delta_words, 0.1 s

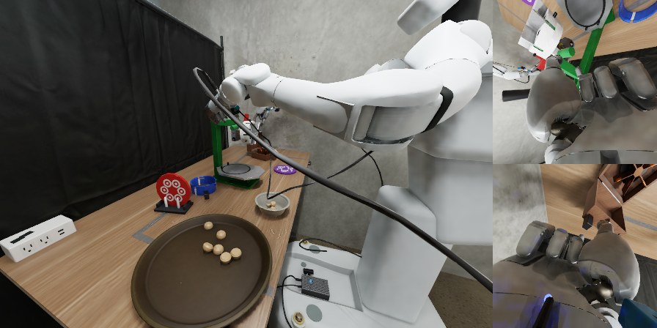R 98 168 1389, -25 96 -14, 69 8 -72, 40, tips -24 -131 245, -19 -181 245, -3 -140 142, 17 -141 135, 35 -148 125. L -70 77 762, 28 77 57, -92 5 38, 39, tips -62 141 224, -61 190 226, -30 149 127, -9 151 124, 10 157 116. Camera 407, 0 34 94, 100 1 0

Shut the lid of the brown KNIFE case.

R left 6 away 6 tipaway 0 open 3t500500500i500501500 L right 0 tipaway 0 open 2t500500500i500499500
